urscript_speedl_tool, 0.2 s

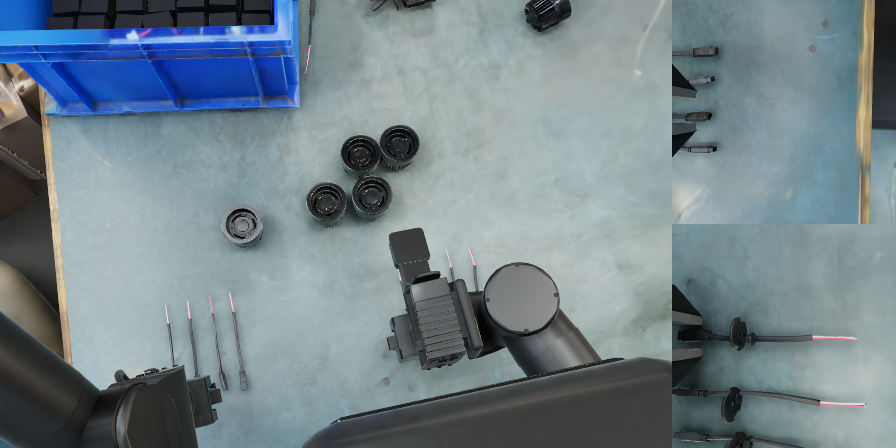R 116 934 52, 2 100 -9, 98 0 20, 19. L -189 891 -17, -2 99 10, -98 0 -22, 19. Camera 955, 0 97 24, 100 0 0

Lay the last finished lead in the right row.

speedl(in_tool([-0.002, 0.003, -0.051, 0.00, 0.00, 0.00]), a=5) # right
rq_move(208) # right
speedl(in_tool([0.000, 0.000, 0.000, 0.00, 0.00, 0.00]), a=5) # left
rq_move(207) # left
